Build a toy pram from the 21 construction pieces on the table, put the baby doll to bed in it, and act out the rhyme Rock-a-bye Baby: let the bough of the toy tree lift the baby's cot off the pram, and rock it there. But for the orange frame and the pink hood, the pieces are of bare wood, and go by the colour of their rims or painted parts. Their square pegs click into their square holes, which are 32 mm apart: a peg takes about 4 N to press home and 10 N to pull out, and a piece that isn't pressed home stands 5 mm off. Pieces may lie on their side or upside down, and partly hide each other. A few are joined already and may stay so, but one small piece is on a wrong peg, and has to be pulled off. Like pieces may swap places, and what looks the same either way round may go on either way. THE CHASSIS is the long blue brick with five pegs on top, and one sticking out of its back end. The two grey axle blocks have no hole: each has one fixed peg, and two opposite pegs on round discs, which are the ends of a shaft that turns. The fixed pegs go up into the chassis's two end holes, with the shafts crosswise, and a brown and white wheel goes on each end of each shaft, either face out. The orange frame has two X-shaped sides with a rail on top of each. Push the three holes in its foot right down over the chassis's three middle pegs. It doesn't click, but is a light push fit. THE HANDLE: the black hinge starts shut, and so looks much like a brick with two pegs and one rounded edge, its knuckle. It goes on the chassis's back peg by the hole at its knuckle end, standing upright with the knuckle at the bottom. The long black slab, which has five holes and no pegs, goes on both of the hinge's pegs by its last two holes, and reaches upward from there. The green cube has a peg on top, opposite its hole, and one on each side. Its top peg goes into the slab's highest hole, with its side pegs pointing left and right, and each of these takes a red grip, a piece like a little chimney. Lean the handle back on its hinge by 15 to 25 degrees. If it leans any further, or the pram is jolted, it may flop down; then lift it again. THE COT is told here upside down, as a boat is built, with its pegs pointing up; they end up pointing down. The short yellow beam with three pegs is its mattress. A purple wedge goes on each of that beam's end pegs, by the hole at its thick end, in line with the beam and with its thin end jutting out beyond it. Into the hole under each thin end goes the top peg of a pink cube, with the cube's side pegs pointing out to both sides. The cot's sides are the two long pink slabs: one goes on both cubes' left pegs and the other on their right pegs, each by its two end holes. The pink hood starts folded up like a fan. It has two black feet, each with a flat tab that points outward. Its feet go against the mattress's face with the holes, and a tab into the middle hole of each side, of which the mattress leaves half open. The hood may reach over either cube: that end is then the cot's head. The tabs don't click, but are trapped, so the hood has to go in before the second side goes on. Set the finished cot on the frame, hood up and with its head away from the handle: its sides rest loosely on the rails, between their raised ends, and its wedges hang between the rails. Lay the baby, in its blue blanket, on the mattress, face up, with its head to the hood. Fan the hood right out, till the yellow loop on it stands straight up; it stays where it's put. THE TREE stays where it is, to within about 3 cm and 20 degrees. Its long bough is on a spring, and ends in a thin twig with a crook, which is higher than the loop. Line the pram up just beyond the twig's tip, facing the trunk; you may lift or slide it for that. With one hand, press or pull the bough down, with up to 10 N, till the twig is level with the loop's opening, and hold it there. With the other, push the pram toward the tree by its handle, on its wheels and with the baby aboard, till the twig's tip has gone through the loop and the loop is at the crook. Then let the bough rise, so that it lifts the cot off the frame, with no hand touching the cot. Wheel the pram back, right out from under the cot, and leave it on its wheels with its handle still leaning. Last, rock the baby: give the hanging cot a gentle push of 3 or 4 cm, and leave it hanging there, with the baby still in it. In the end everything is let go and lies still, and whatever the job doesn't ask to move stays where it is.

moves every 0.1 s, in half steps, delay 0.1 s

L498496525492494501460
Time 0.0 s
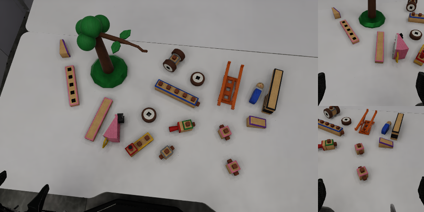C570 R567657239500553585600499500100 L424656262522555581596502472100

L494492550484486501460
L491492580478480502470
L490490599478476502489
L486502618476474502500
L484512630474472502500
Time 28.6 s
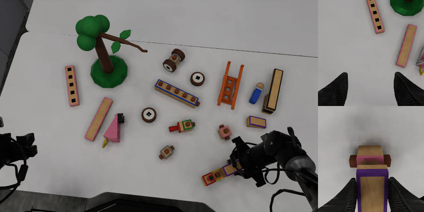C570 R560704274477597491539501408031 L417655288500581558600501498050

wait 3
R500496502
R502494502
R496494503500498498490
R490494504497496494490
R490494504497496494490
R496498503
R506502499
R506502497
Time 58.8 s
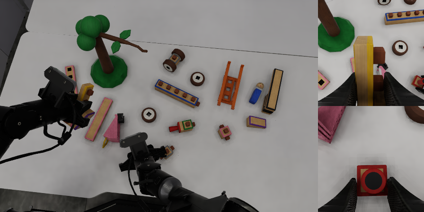C570 R486712289481587546593501536030 L453659312538578549581497441027

hold
hold
hold
hold
hold
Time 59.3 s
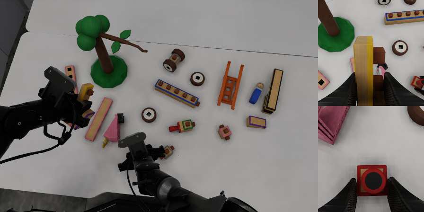C570 R485712290481586547593500537030 L453659312538578549581497441027

hold
hold
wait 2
R498506500
R498512500502498500490
R498512500
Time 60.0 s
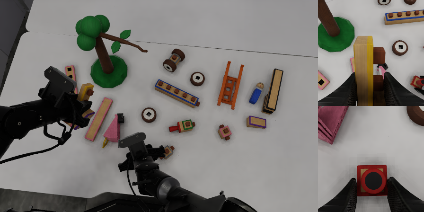C570 R485712290482586547593499538030 L453659312538578549581497441027

R498510500
R500510498
R499510496
R499510496
R499512496
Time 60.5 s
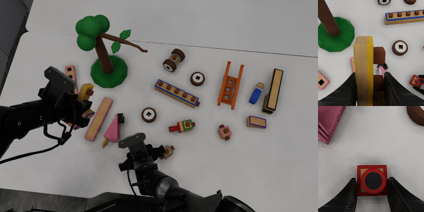C570 R485714291483586548593498538030 L453659312538578549581497441027

R497512494
R497512494
R499512494
R499510494
R499510492
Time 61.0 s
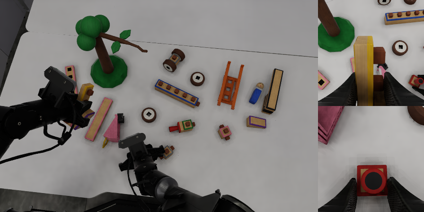C570 R485715291482586549593498538030 L453659312538578549581497441027

R501510492
R501510492
R501510492
R501510492
R501510492
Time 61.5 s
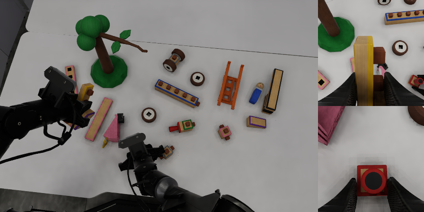C570 R485715291482585549593498538030 L453659312538578549581497441027

R500500500500500500490
hold
hold
hold
R500500500500500500520
R500500500500500500520
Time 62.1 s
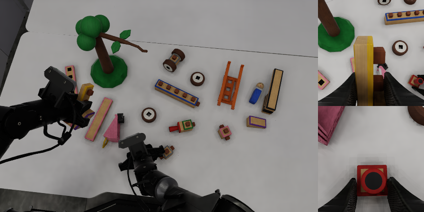C570 R485715291482585549593498537033 L453659312538578549581497441027

R500500500500500500513
hold
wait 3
R504478489
R509460478
R508440472500502502500
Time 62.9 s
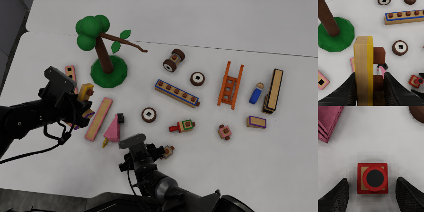C570 R485714290482586548593498538049 L453659312538578549581497441027

R506428475503502504500
R517424507503514508500
R529420540504526512500
R563438575500546510506
R593450603496562511506
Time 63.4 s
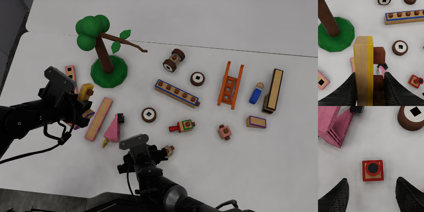C570 R487701289480584551595503531050 L453659312538578549581497441027

R620468606491572509500
R634480600487574508500
R641486587483576511500
R646492576482576511500
R650500561478576514500
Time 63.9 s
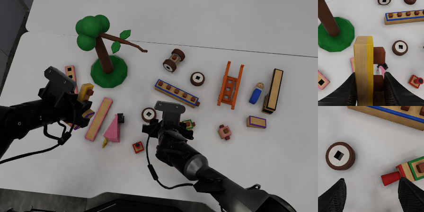C570 R510696309499587550598511483054 L453659312538578549581497441027

R650504551476576514500
R650504539477576518500
R646504529475574520500
R643502518476574524500
R638500512476572528500
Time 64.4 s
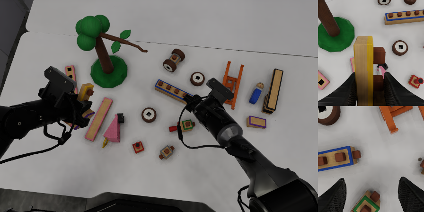C570 R541697318511594532574514434054 L453659312538578549581497441027

R632498503477572532500
R628496500477570534500
R623494495480568538500
R618492489482566541500
R609490485485562543500
